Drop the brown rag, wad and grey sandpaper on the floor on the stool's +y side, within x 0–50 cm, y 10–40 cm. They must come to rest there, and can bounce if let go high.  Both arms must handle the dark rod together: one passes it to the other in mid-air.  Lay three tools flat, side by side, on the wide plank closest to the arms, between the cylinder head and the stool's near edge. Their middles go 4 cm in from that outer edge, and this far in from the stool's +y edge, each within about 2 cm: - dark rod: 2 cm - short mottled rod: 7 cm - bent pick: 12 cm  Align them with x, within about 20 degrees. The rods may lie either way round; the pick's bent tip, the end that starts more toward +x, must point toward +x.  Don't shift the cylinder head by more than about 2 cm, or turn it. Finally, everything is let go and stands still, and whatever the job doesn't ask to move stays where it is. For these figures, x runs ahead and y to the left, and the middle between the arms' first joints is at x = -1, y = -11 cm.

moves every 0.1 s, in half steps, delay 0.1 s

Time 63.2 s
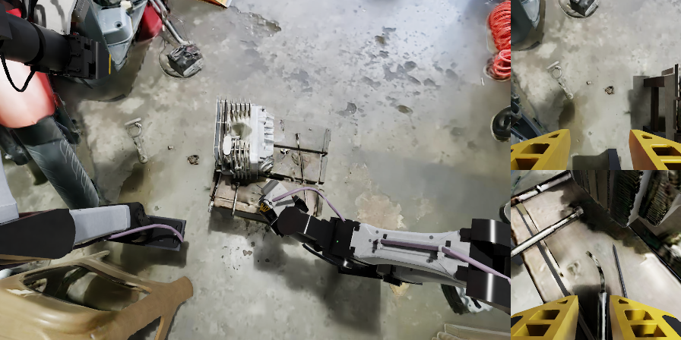C574 R509676279441562552569506572020 L425602334505587549599503483040

R495512505
R499514504498506498500
R501514504498506498500
R501512504498504498500
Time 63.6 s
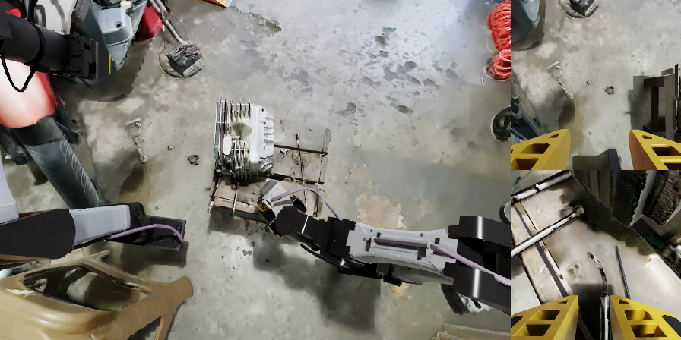C574 R508678279442563552570505572020 L425602334505587549599503483040

R502510502498504498500
R502512502499504496500
R504512503
R504516503499504496500
